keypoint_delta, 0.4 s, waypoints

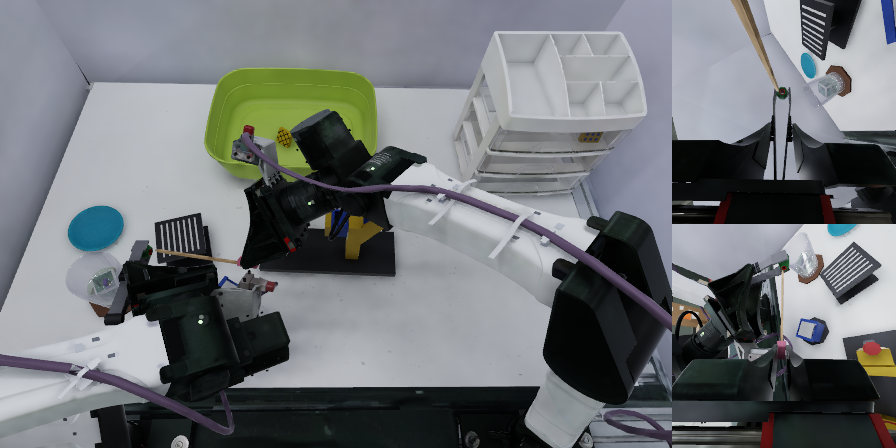R -108 514 237, -87 44 -22, 14 66 74, 13. L -249 505 194, -49 39 78, -9 87 -49, 33. Camera 704, 2 87 49, 100 -3 0

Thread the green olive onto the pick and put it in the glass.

R500500500501508510498491491 L502494500507472518500530485
